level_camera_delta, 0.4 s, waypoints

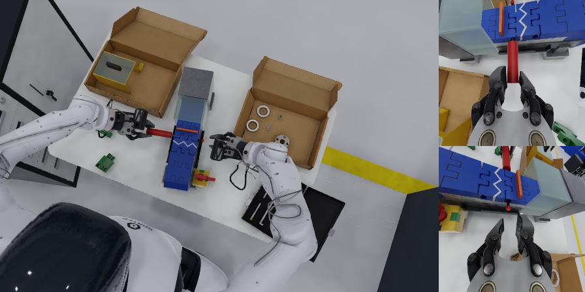R -14 1218 335, -82 42 38, 24 -35 91, 25. L -239 1213 374, 79 61 -7, -18 13 -97, 25. Camera 1321, 1 97 25, 100 -1 0

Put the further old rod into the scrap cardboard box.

R492500500506494492499 L500500500500500500483
